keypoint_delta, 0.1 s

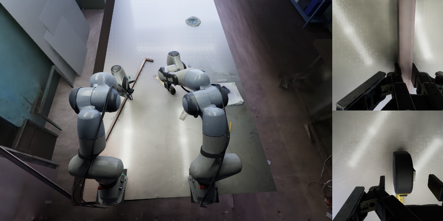R 66 1140 874, 1 100 -2, -77 -1 -64, 68. L -291 1197 844, 4 99 12, -94 0 34, 20. Camera 1216, 2 87 50, 100 -2 0

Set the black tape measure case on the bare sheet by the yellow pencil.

R501518498496499503504501507 L500502498518500491481500505
